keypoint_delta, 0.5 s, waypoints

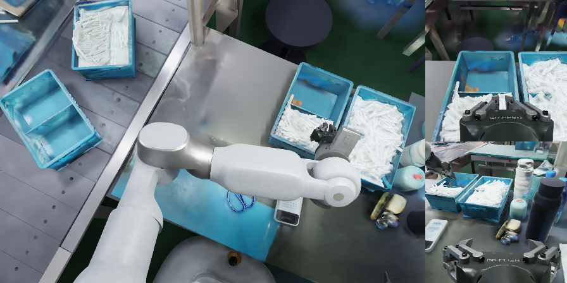R 469 816 -114, 12 55 83, 99 2 -15, 102. L 326 843 279, 28 71 64, 91 1 -41, 12. Camera 990, 0 97 26, 100 0 0

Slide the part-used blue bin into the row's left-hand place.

L368513516498500500507501497
